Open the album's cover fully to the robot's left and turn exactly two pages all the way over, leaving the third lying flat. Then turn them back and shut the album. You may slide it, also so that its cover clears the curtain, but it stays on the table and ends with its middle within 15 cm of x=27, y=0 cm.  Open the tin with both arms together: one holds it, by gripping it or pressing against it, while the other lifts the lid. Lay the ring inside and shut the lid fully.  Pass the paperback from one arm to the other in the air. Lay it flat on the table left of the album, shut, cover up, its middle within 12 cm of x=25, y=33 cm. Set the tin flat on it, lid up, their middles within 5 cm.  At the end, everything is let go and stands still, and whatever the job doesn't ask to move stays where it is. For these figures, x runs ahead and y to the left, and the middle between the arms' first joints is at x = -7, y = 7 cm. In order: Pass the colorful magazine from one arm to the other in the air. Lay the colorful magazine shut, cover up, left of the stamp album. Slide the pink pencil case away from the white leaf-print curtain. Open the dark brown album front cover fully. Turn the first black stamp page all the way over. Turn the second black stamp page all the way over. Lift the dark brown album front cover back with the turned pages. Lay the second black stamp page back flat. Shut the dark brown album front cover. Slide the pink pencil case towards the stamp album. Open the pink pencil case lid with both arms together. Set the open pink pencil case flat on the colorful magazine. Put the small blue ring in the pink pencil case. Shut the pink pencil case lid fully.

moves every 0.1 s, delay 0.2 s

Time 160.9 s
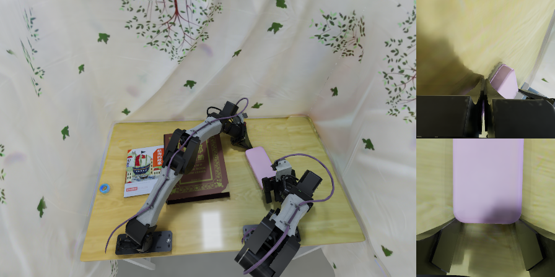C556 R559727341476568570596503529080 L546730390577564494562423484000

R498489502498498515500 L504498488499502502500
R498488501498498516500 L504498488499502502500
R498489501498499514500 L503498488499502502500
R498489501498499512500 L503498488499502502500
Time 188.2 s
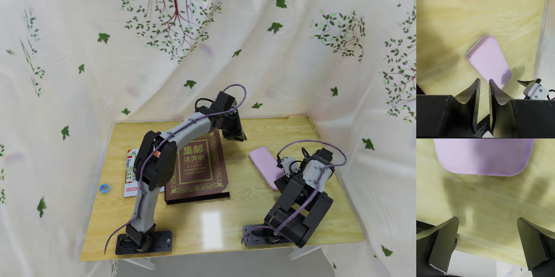C556 R578723328490598516588501548086 L533701385562574526578439489013

R500498501500502500500
R500497502500504500500
R502492509499512500500
R504488517499520501500
R507482527499532500500
R508480532499542500500
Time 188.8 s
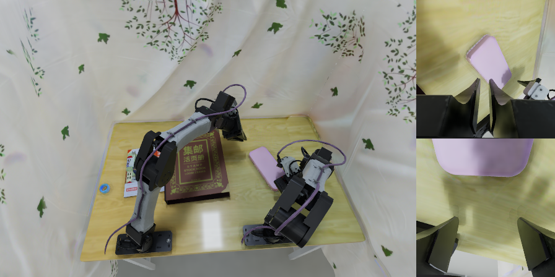C556 R578723328491598516589501547086 L533701385562574526578439489013

R506481535498550500500
R505483536498555501500
R502488537498558501500
R500490537498559500500
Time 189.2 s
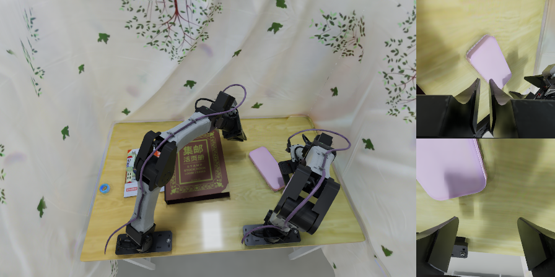C556 R581718339497599516599501512086 L533701385562574526578439489013

R497495538498560500500
R496497539498560500500
R494501539498559500500
R492503539498558500500
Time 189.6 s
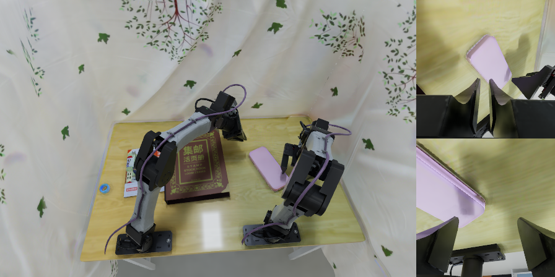C556 R580716351504599512592502461086 L533701385562574526578439489013

R491505537498550500500
R490506535498543500500
R492506529498531499500
R493505524498522499500
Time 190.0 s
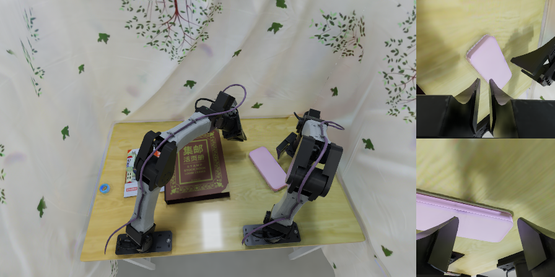C556 R578718363508599507564500423086 L533701385562574526578439489013

R496502514498514499500
R499500506498509499500
R501498501498507500500
R502498499498505500500
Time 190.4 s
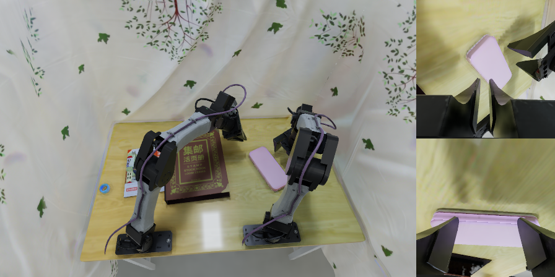C556 R575720371509599505548500413086 L533701385562574526578439489013

R502498499498504500500
R502499499498503500500
R502499499498503500500
R502500498
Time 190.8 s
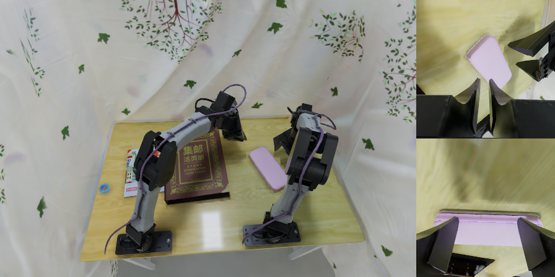C556 R575720371509599505546500411086 L533701385562574526578439489013

R501500498
hold
hold
hold
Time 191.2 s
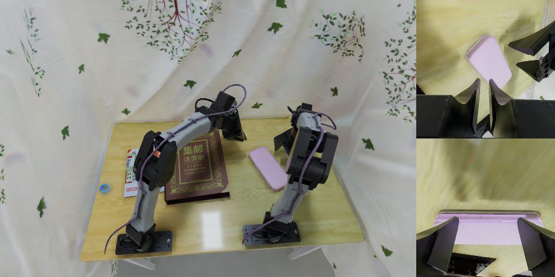C556 R575720371509600503544499410086 L533701385562574526578439489013

hold
R501501502501500499500 L500500500500500500514
R501502504 L500500500500500500514
R501508503502500499500 L500500500500500500505
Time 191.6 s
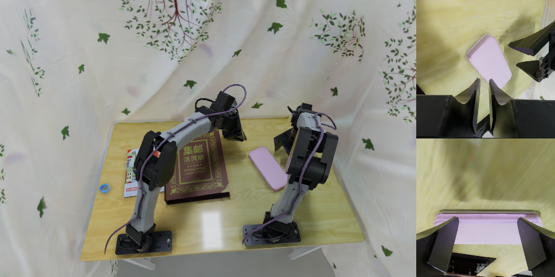C556 R575720371510600503544498410086 L533701385562574526578439489015

R500514502
R499518501 L499500500500500500493
R498522497 L499500500500500500495
R497520496500500500500 L499500500500500500493
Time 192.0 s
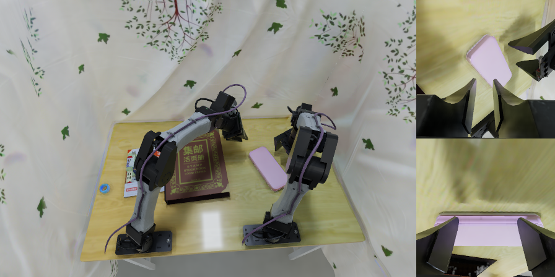C556 R575721371510599503544499410086 L533701385562574526578439489023

R497515497
R495511498501502500500 L500499500500501500493
R493509496501504500500 L500499500500501500495
R491509492501510500500 L500499500500500500494
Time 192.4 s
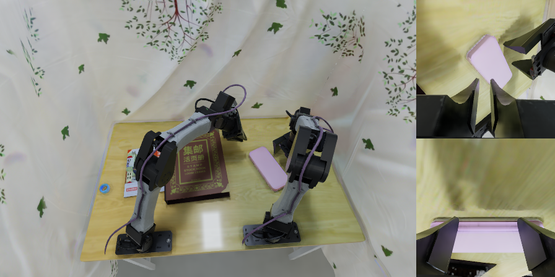C556 R575725370510599502543498410086 L533701385562574526578439489015

R489508489501515500500
R487504488501516500500 L499499501
R485499490502516500500
R483494497504508501500 L499499501500500500492
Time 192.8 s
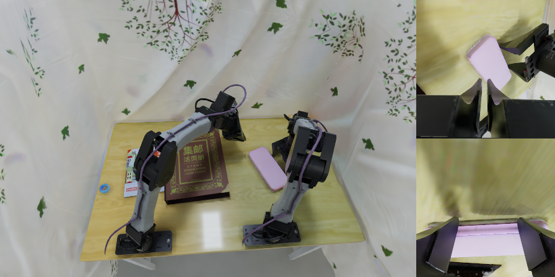C556 R573728367509600498534495406086 L533701385562574526578439489007

R481492499504501501500 L499499501500500500492
R482493502504495502500
R483494502503492502500 L500499502
R487495501503493502500 L500499502
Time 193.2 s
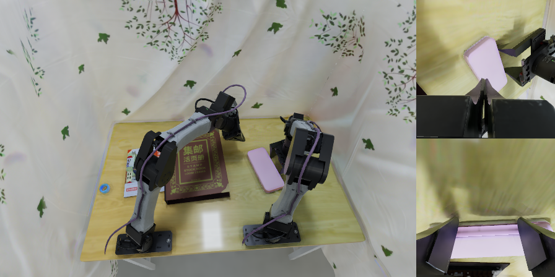C556 R569728366509600497527495404086 L533701384561575526579439489000

R491494500503495502500 L500499502
R493495500503496502500 L500499502
R494494500503496502500 L500498501
R494494500503496502500
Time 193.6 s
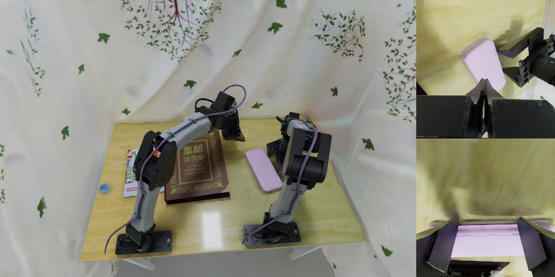C556 R567728367509600498530495405086 L533701384561575526579439490000

R494495500503496502500 L501498501
R494495499503497502500
R495496499502498502500
R496499499
R497501499
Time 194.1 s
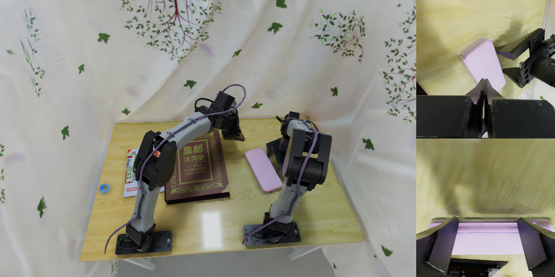C556 R566727367509600500532497405086 L533701385561575526579439490000

R498502499
R499502499
hold
hold
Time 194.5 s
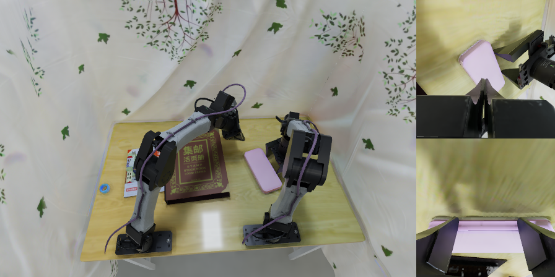C556 R565726366507600500533498406086 L533701385562574526578439489000

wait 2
R502497500499499499500
R502494499499497500500
R505483500502489498500 L501501498500501499500
R508473500506482497500 L501500498
R508466493513469494500 L503504498497503498500
R507464486519459492500 L506509498495504497500
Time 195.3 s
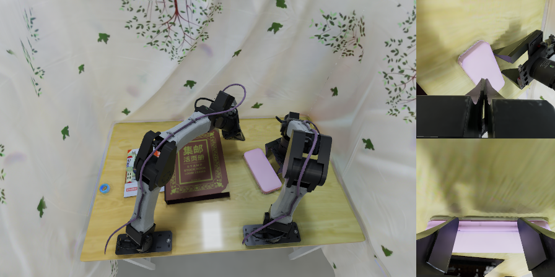C556 R565726366507600501538498408086 L533701385562574526578439489000

R501476471521449491496 L509518500492506495500
R497487466523443490500 L511528500489507495500
R495495463524439490495 L512535500486508495500
R493496464527437490500 L512536500485509495500
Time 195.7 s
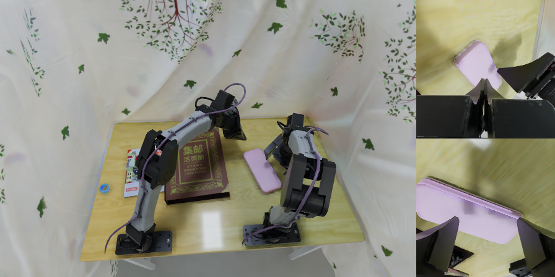C556 R564716358509597522571509430084 L535702385565573521576436489000

R494498469530437489500 L513534500485509494500
R494500471532437488500 L513533499485509494500
R498508477528445488500 L512532499485508494500
R498516481524452488500 L511532499485508495500
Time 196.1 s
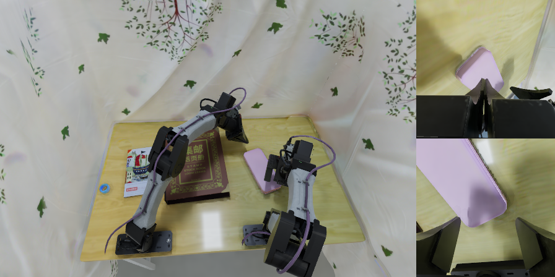C556 R562716342497588548598513482080 L539713388569572508572431492000

R495522486516465493500 L509528499488507496500
R492525489510476497500 L507525499490505496500
R493514497508484499500 L503517495492504498500
R495505502506490500500 L501510493494503499500
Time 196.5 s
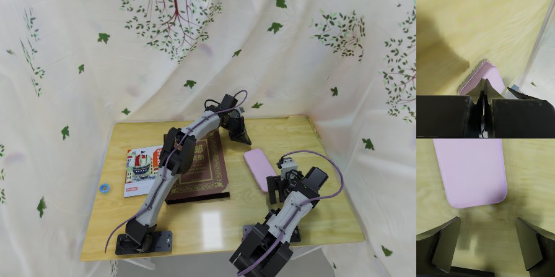C556 R563723333485578561598503520080 L543721392573568497568427495000

R499498506505494500500 L500506493495502500500
R499497506504497501500 L499506493496501500500
R500497505503499501500 L499507493496501500500
R500497505503499501500 L499508493496501500500
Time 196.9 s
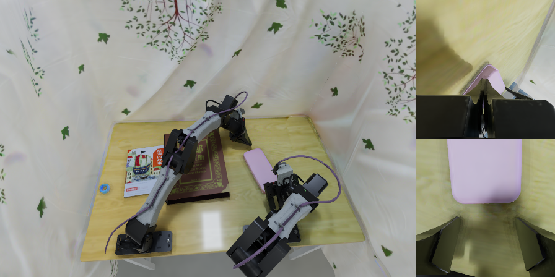C556 R562726332480576562595500531080 L544723392574567494567426495000

R501498504 L499509493496501500500
R501498503 L498509494496500501500
R502498502 L498509495497500501500
R501498501 L499508497
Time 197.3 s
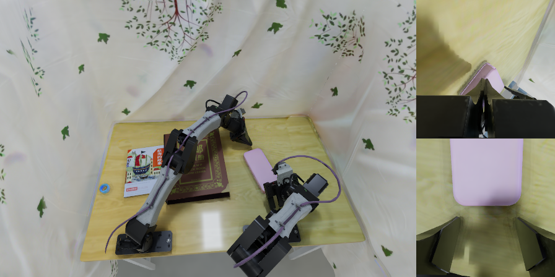C556 R561726333478575563595501532080 L544722391575566492566425496000

L500504499
L500502500
hold
hold
